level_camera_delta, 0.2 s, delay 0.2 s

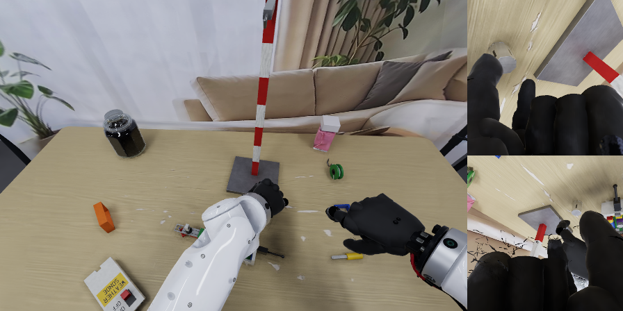R 224 430 185, -42 90 8, 22 18 -96, 33, tips 7 -126 205, 17 -162 196, -4 -128 129, 4 -129 100, 23 -132 101. L 82 552 292, 0 100 1, 52 -1 85, 33, tips -19 138 196, -6 175 189, -21 139 96, -6 135 87, 10 128 81. Camera 621, -1 74 68, 100 1 0

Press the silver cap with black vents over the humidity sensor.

R503494499501498498504t500500500i500500500 L511501502499497500504t500500500i500500500
